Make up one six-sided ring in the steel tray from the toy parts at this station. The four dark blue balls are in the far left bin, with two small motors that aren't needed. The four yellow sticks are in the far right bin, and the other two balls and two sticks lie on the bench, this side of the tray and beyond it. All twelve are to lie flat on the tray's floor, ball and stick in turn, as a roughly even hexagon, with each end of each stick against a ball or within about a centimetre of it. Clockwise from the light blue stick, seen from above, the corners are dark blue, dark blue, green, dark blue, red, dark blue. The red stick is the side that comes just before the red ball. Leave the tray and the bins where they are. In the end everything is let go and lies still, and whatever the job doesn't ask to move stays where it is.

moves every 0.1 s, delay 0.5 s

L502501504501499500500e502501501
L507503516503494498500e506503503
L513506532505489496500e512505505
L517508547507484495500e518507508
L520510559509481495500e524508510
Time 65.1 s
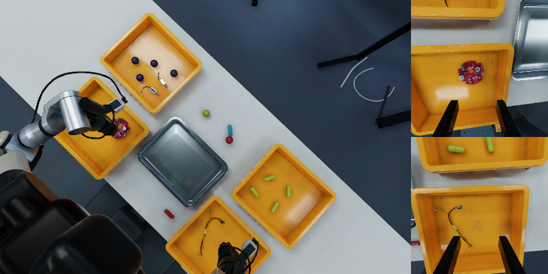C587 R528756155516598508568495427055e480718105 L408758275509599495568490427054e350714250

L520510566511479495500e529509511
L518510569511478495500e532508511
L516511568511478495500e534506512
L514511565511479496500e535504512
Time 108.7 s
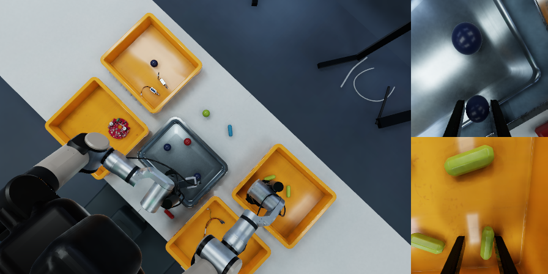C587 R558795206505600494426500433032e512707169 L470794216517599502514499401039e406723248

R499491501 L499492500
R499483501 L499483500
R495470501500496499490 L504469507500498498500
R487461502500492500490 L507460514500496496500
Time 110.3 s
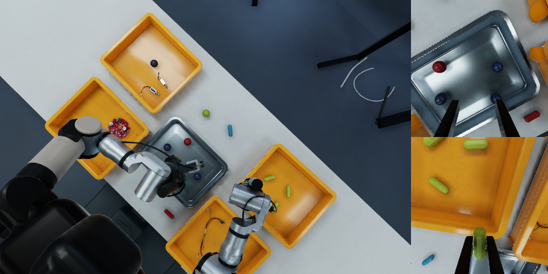C587 R540772209507600495446499416017e511713153 L476770232527596506526499404051e405716260

L529515540501492495500e505494505
L532517554502490494500e506492507
L532517566503489493500e507490508
L529514573504488492500e507490508
L523510575505488492500e506490507
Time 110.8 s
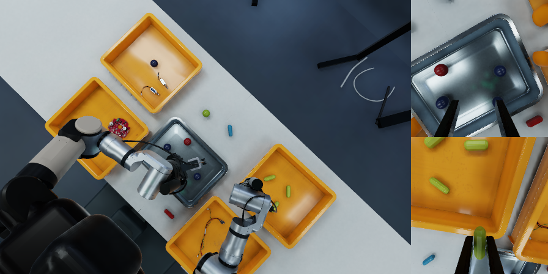C587 R541771209507600495446500416017e511713153 L480773237528596507530498405051e406715261

L517506572505490493500e506491506
L511503565505491493500e505492505
L506500551504493494500e503494504
L502499532503496497500e502496503
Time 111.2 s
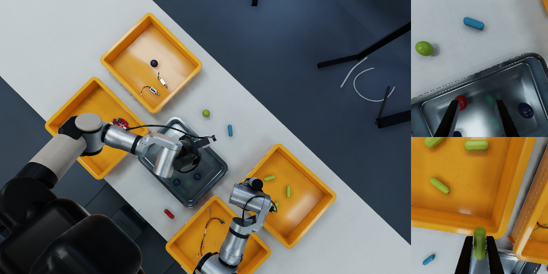C587 R541771209507600495446500416017e511713153 L494780261537592515543498410051e409712263

L501499513e502498501
L501499503
hold
hold
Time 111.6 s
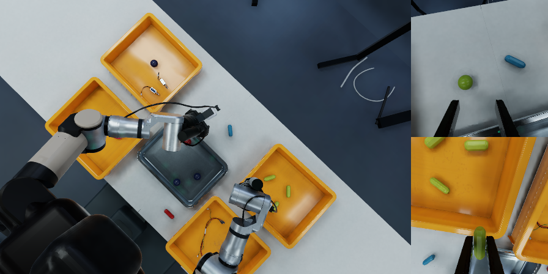C587 R541771209507600495446500416017e511713153 L499782284542587525553499415051e411709265

hold
R496501502500498499490e499501500
R486503508500493499490e498502501
R471506516500486498490e496503504
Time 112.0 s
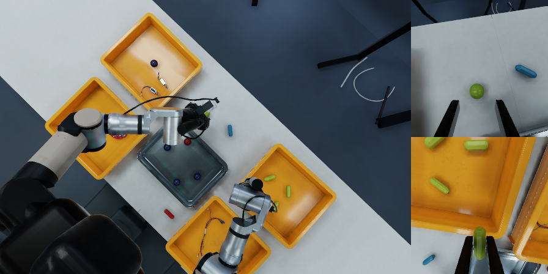C587 R541771209507600495446500416017e511713153 L499782290543586528555499417051e411708266

R456508522499480498490e494504507
R443510524499475498490e492505509
R433511521500472499490e491506508
R427512514500471500490e491506507
R426512507500472501490e491505507
R428511500500474502490e492505506
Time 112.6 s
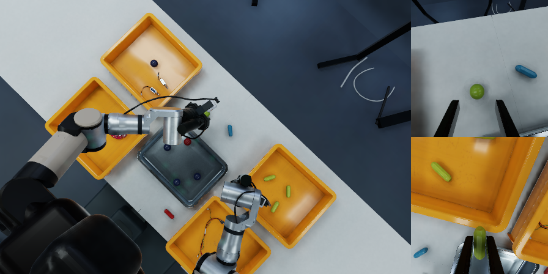C587 R533773213510599496458500409017e510713154 L499781290543586528555499417051e411708266

R437509495500477503490e493504505
R452506493499482503490e494503504
R471503494499489502490e496502503
R487501498500496500490e498501501
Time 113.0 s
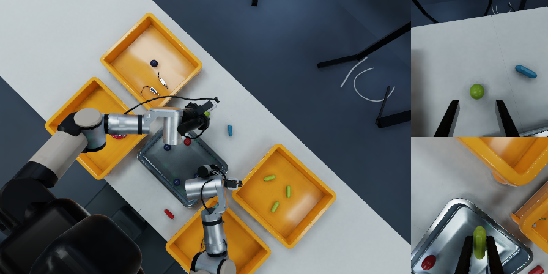C587 R502778221512599500501500400017e507716157 L499781290543586528555499417051e411708266

R496500500
hold
hold
hold
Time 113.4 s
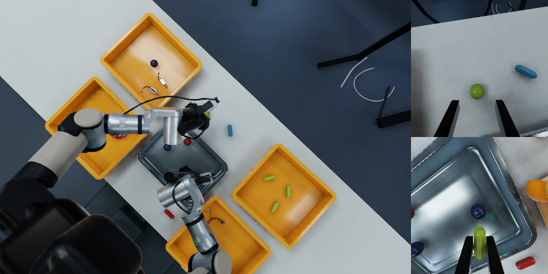C587 R484781219509600502524500403017e505717159 L499781290543586528555499417051e411708266

R499504501 L500506501
R500510500 L501511502
R500513499 L502513500
R499514498 L503512500
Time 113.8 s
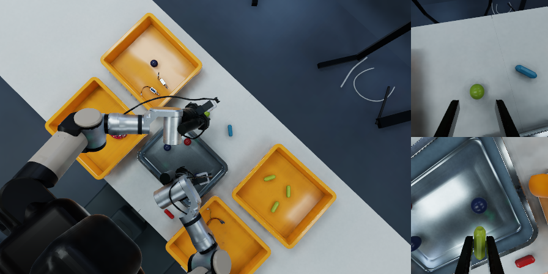C587 R482781218509600502526499403017e504717159 L499781290543586528555499417051e411708266

R499514499e502498501 L503512500
R499514498e502498501 L502513500
R502512499 L503513499
R501513499 L503513500
R499514499 L503512500
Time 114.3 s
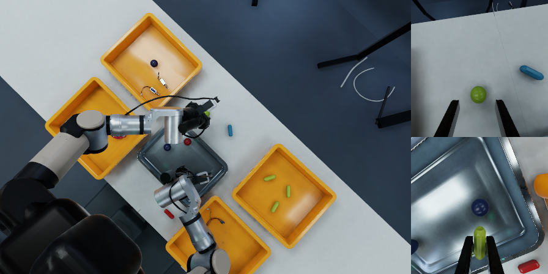C587 R482786219509600502526500403017e504718159 L500786291543586528555499417051e413709264

R499514499 L503512500
R500510499 L503509499
R500506498 L502506498
R499503499500501501514 L501503499499500500473
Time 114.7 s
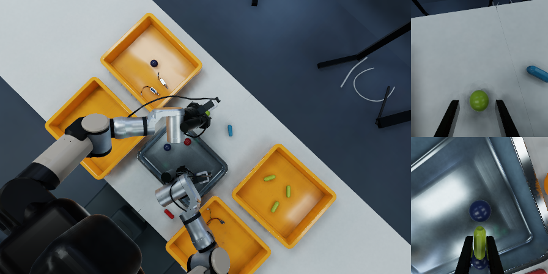C587 R482790219509600502526500403017e503718160 L501790292543586528555499417051e416709261

R499502499500501501509 L501501498499500500473
R499501499500500500505 L501500499500500500484
L501500498500500500492
L501500498500500500492
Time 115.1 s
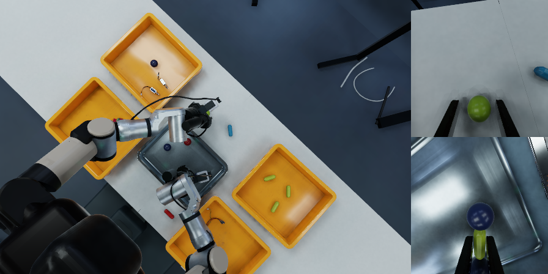C587 R482794219509600502526500403017e502718160 L502794293543586528555499417051e420709258

L501500498500500500492
L500500499
R500492500 L498491498
R500483500 L495483497
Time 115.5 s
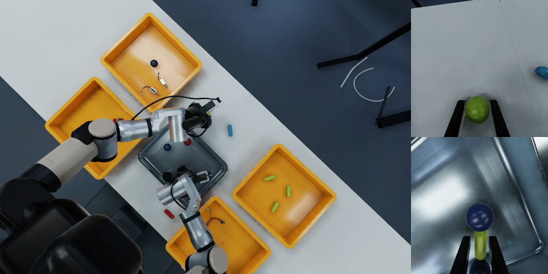C587 R482795218509600502526500403025e502719160 L502795293543586528556499417033e421709258

R509469501 L491471497
R518460501501499498500 L488463494
R530461502502498496531 L487462491
R537465501502497496531 L485467488
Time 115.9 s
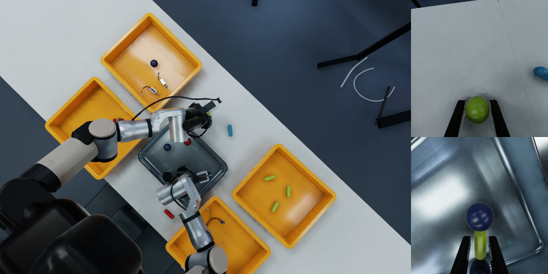C587 R481794218509600502526500403025e502718159 L502794292543586528555499417033e420709259

R542468500502497496518e531471495 L483470484500499500490
R542469501502497496500e530468495 L482470481
R538473501501498495500 L482475480
R532477501501498496500 L483479481500499500490
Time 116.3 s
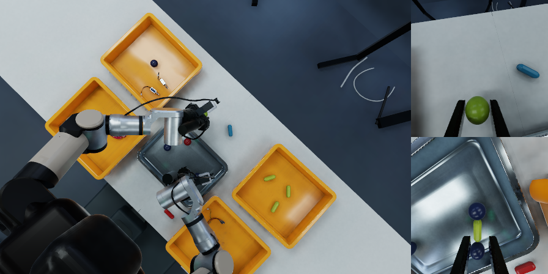C587 R485782218510599502527500404031e508714159 L499782289543586528555499417033e411708266

R518487501 L489489490
R507495501 L497496498
L498500503
hold
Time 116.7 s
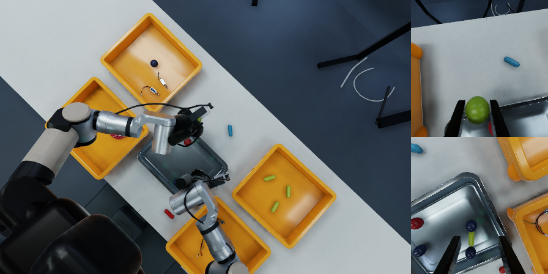C587 R501770217515599505531500405054e518705156 L492769281543586528556499417033e403707270

hold
hold
hold
hold
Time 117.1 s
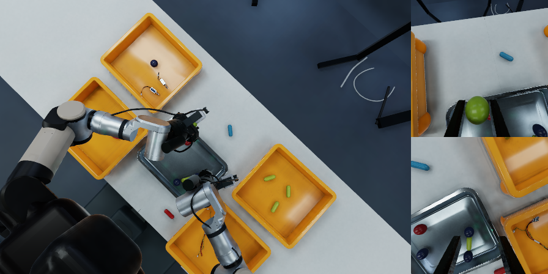C587 R507765217518598506532499405054e521701155 L489765277543586528557499418033e399707272

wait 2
R503500502e500500499
R511501506501499500500e500500499
R522504511502499500500e500501498
R533507514503499499500e499501498
R543509514503499498500e499502498
R551509512503499498500e499502498
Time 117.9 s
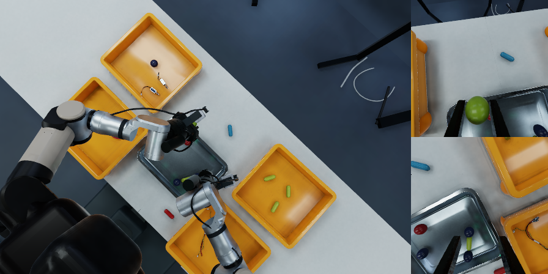C587 R508765218518598506533500406054e521701155 L489765278542586528557499418033e399707272

R558510509503499497500e499503498
R562511503502498496500e498503498
R562512495501498495500e498503497
R560512489501499495500e499503496
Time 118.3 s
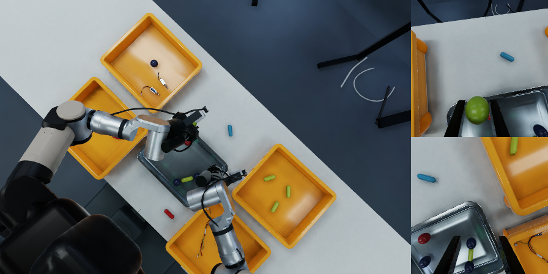C587 R520767224519598511536503407054e521701154 L489765278542586528557499418033e399707272

R555513484500499496500e499502497
R548512480499499496500e499502497
R539511480499499496500e499502497
R528510483499499497500e499502498
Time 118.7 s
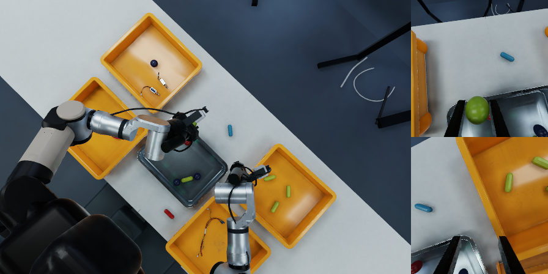C587 R542770226523596515540504409054e521702153 L489765278542586528557499418033e399707272

R516507488e499502499
R505503495e499501500
R500502499
R499502499
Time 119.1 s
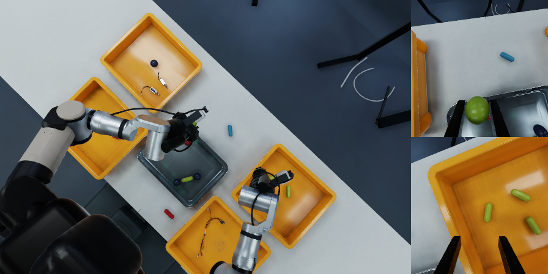C587 R566775219530594516544501410054e521702152 L489765278542586528557499418033e399707272

R499502499
hold
hold
hold
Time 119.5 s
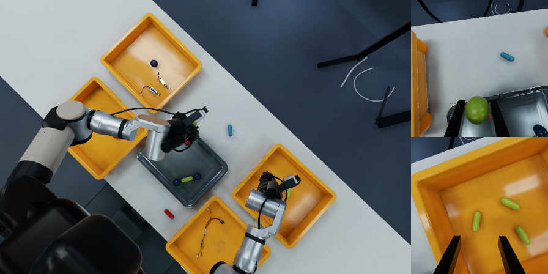C587 R570776216531594516544500410054e520703151 L489765278542586528557499418033e399707272

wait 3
L497504495501500501490e499502499
L487515483502499502490e496506496
L472528464503499504490e492512492
L460536448503500505490e488516488
L454535437502501504490e486518485
L450529431501500501490e484518484
L451521431498499499490e484517484
L455513436496499498490e484514486
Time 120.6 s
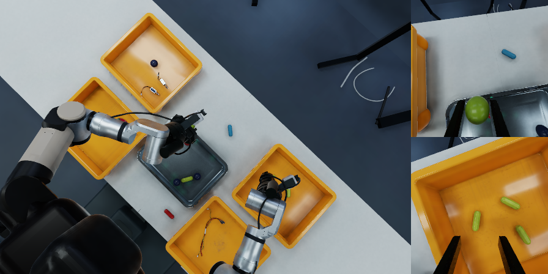C587 R570776216531594515544500410054e520703151 L485768274541586531559502419033e398708271

L464505450496499497490e487510489
L477502468496500498490e491506493
L491501487e496502497
L498500497
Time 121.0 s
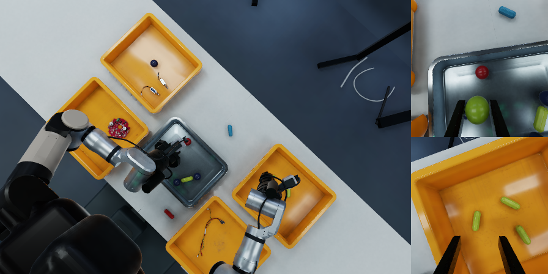C587 R570776216531594515544500410054e520703151 L466781250538586535560505420033e392715265

hold
hold
hold
R501505500 L499503500
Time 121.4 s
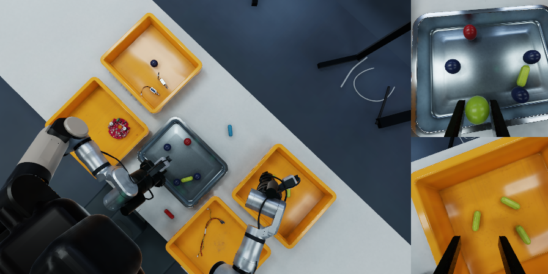C587 R570776216531594515544500410054e520703151 L454783233541586531562499421033e387718261

R503510501 L499506500
R503512501 L499508500
R503511502 L500508499
R502511501 L500508499
R502511502 L500508499
R502511502 L500508499
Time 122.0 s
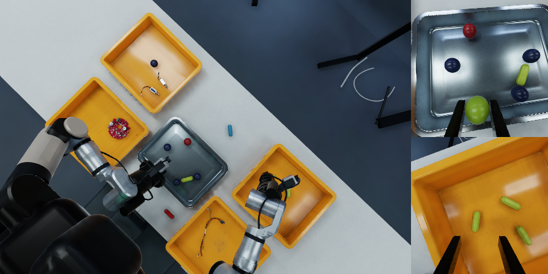C587 R571779216531594515543500410054e520703152 L454784233541586531562499421033e387719261

R503511502 L500507498
R503511502 L500507499
R502511502 L500508499
R501511502 L500508499
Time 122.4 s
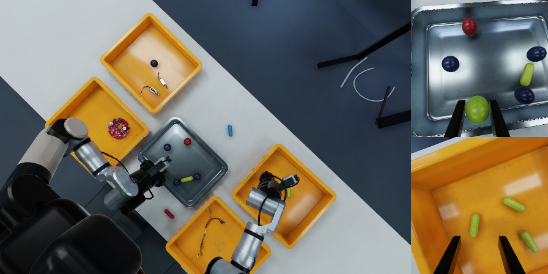C587 R572784216531594515543500410054e518704156 L454787233541586531562499421033e387719260

R501512502 L500508498
R501512503 L500507499
R502511503 L500507499
R501507503 L500506499
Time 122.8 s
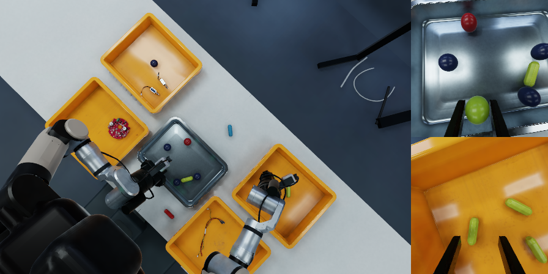C587 R573788216531594515544500410054e517705159 L454789233541586531562499421033e387720260

R501504502 L500506499
R501501502500499500460 L500503499500500500514
R500499502500499500460 L500501499500500500511
R500498503500500500468 L501500499500500500507
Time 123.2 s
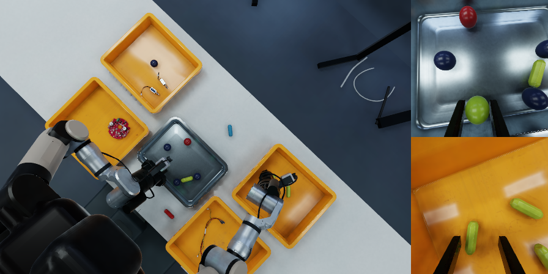C587 R573793216531594515544500410054e515705164 L454792233541586531562499421033e387720259

R500499502500500500488
R500499501500500500493
R500499500500500500493
R500499500500500500493
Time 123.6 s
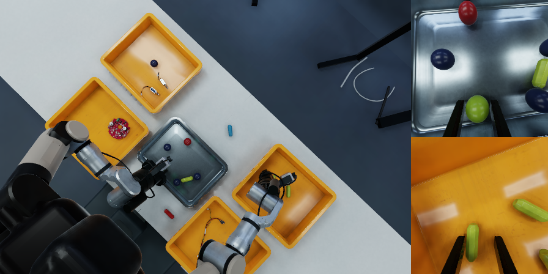C587 R574795217531594515544500410031e514705168 L454794233541586531562499421039e387720259

R500491498 L500491499
R498482498 L500482499
R495470497500496500490 L500469508500498499500
R491462496500493500490 L499461518501496499500
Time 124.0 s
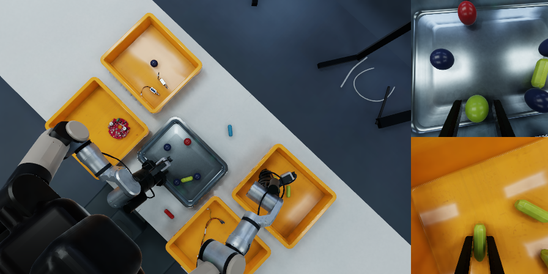C587 R573795217531594515544500410017e514704168 L454794232541586531562499421043e387721259

R487462498500490500490 L498462529502493498509
R484467499500489500490 L498466536501492498509
R478469500501488500490 L496469541501491499505
R474470500501487500490 L497468542502491498500
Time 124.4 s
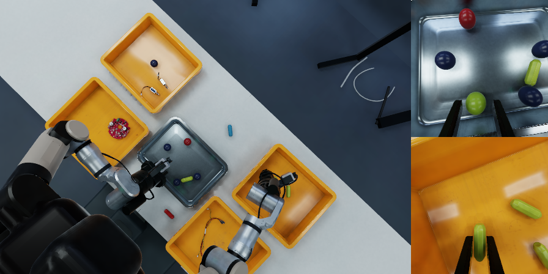C587 R572788217530594515546500411017e517704160 L453787233540586531562499422043e386719261

R473475500500487500490 L497473536502492498500
R475478501500489500490 L497477532502493499500
R485488501500494500490 L499487518501496499500
R496496500 L500495506
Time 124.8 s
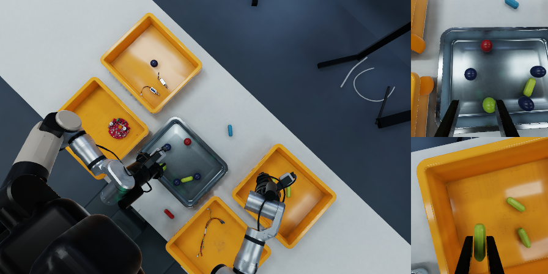C587 R567775216528594519557500418017e521702148 L452774244539585536569499428051e384714267

hold
hold
hold
hold
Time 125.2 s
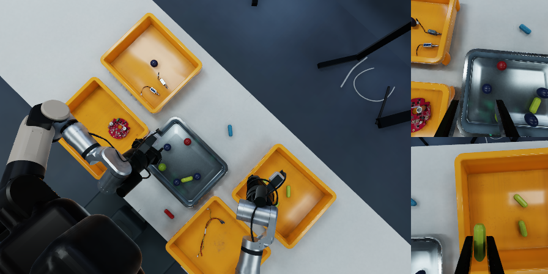C587 R557765217524594524569500428017e523700141 L451764257536583542577499436051e381707273

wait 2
L502501503e501500500
L507503511501499500500e501500500
L513506524502497500500e502501499
L518508534503495499500e503502498
L520510545504493499500e504503498
L519511554504492499500e504503498
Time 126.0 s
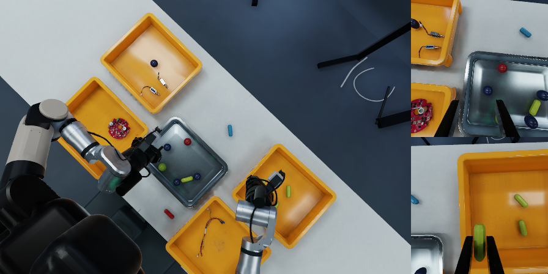C587 R556765217524594524570500429017e523700140 L451764258537583542577499436051e380706273

L516510563503490498500e503503498
L511510570503489498500e503504497
L503510574503488499500e503504497
L494511574502488499500e503504497
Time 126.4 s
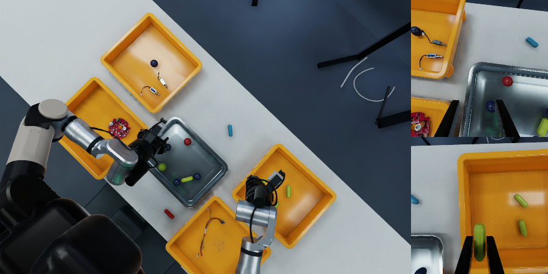C587 R556765217524594524570500429017e523700140 L457766269535581547580501440051e381707273

L486511572501488498500e502503497
L478512568500487498500e503503497
L472513561499487499500e503503497
L469514552499489499500e503503497
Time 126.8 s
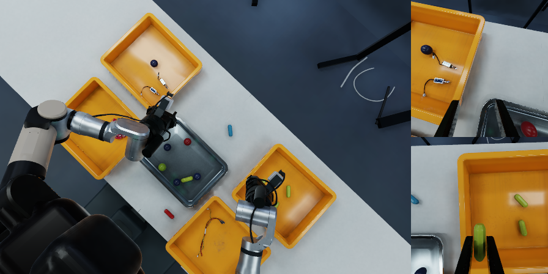C587 R556765217524594524570500429017e523700140 L463771296530577556587502451051e382708272

L469513542499490499500e502503498
L471512531499491499500e502502498
L479510521499494499500e502502498
L487507511499496500500e502502499
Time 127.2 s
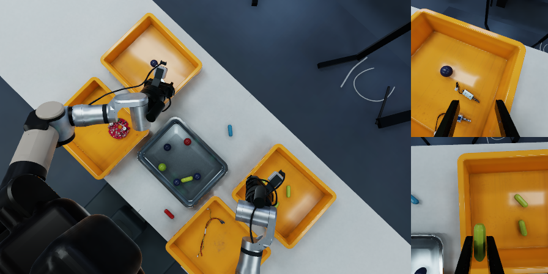C587 R556765217524594524570500429017e523700140 L455776329520576562595501468051e383709271

L495503503e502501499
hold
hold
hold
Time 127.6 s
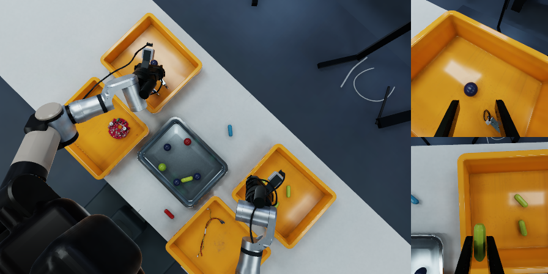C587 R556765217524594524570500429017e523700140 L445780342514576564598499479051e384710271

hold
hold
hold
R493503503499497500490e499501501
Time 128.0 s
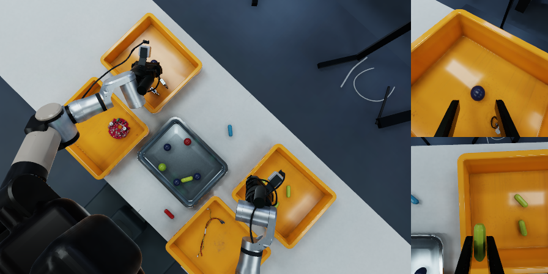C587 R556765217524594524570500429017e523700141 L442781344513576563598499481051e384710270

R474510511498487500490e497505505
R448520520497474500490e494509509
R424526526496463501490e491513514
R405528525496454501490e489515517
R391527521498449501490e487516518
R384524512500447502490e486515519
R384518502501448503490e486514518
R392511493502452503490e486512517
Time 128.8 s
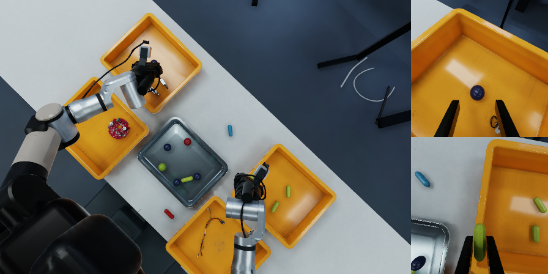C587 R538772223515595526590497456017e521703144 L442781344513576563598499481051e384710270

R407506487504459503490e487510515
R430503486504468502490e490507511
R459501490502481501490e494504507
R484499497501493501490e497502504
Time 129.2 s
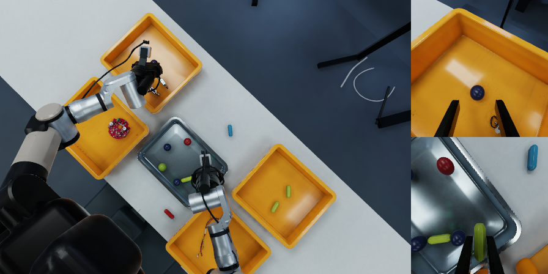C587 R498781229495596528598499521017e516708149 L442781344513576563598499481051e384710270

R497500501
hold
hold
hold
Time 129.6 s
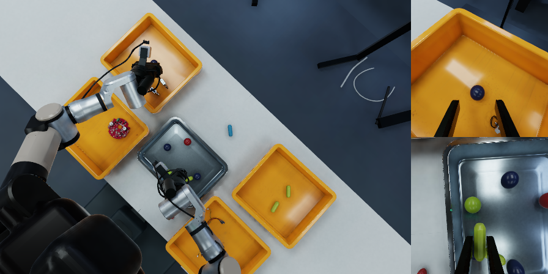C587 R462784223476594524571500570017e512712154 L442781344513576563598499481051e384710270

hold
hold
hold
hold
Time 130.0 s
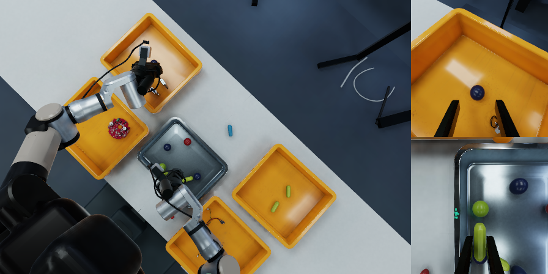C587 R462784224476594524571500571017e511712155 L442781344513576563598499481051e385710270

R500504500 L500505502
R501508499 L501510504
R501510498500501500490 L502512504
R501511499 L502511504
R501511499 L501511505
R501511499499501500490 L502510505
R500511499 L502511504
R499511499 L502511504
R500511498 L502511505
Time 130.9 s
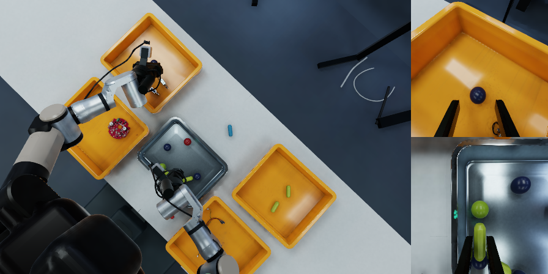C587 R462787224476594525571500570017e510713155 L442786345512577563598499482051e388711269

R500511499 L503510505
R500509499 L503507503
R500506499 L502504502
R500503499500500499514 L501501502500501500474
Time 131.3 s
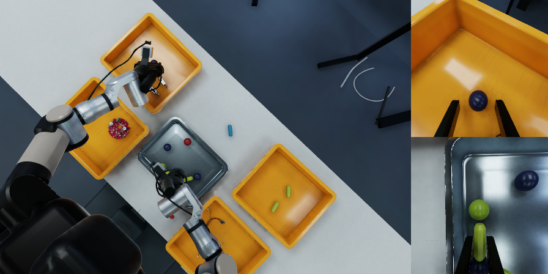C587 R462791224476594525572500570017e509714155 L442790347512577563598499482051e392711269

R500501499500500499508 L501500501500501500474
R499501499500500500505 L501499501500500500485
L500499501500500500493
L501499500500500500493
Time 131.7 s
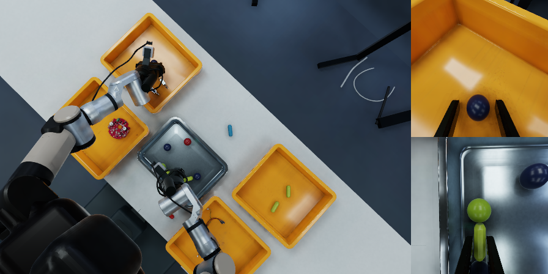C587 R462794224476594524572500570017e508715155 L443794348512577563598499482051e398711268

L500499500500500500493
L500500500
R500491500 L499491498
R500482500 L498482494
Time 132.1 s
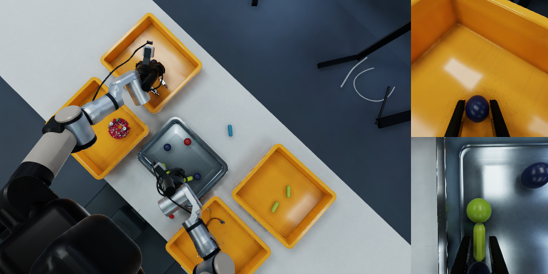C587 R462795224476594525572500570025e508716155 L443794349513577563598499481033e398711268

R501469502 L501470486501505500490
R502461502 L504463478500508500490
R502461502501501500514 L510463471500512500490
R503465502501502500514 L515466467500514500490
